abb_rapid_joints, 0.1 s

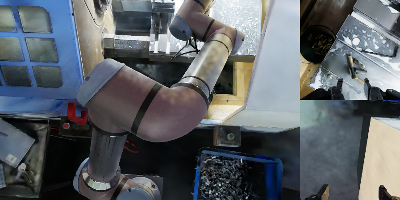R joints 46 -126 110 -95 -70 -41, 376 -438 735, 48 0 -88, -2 100 -1, 87. L joints 64 -56 89 -124 -93 34, 659 200 362, 0 -7 -100, 86 51 -4, 40. Camera 146 307 1351, 22 6 -97, 7 -100 -5
T_ROB_R: MoveAbsJ [45.8,-126.3,110.4,-94.9,-70.5,-41.0], vmax, fine, tool0;
T_ROB_R: g_MoveTo 87.2;
T_ROB_L: MoveAbsJ [64.5,-56.2,88.6,-123.6,-93.2,34.2], vmax, fine, tool0;
T_ROB_L: g_MoveTo 40.1;

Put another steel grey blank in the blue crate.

T_ROB_L: MoveAbsJ [63.3,-55.5,88.3,-122.9,-90.4,32.6], vmax, fine, tool0;
T_ROB_L: g_MoveTo 19.1;
